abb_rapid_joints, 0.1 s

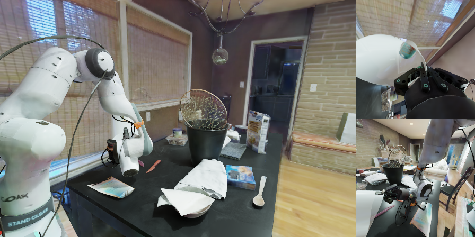R joints 31 36 -15 -138 139 67 -79, 501 347 231, 40 84 37, -18 -32 93, 7. Camera -18 -613 530, 70 68 -21, 70 -71 2
MoveAbsJ [31.0,36.2,-15.0,-138.1,139.1,67.4,-79.1], vmax, fine, tool0;
g_MoveTo 6.6;

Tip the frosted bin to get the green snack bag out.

MoveAbsJ [30.4,36.2,-14.8,-137.2,138.3,66.3,-77.0], vmax, fine, tool0;
g_MoveTo 0.3;
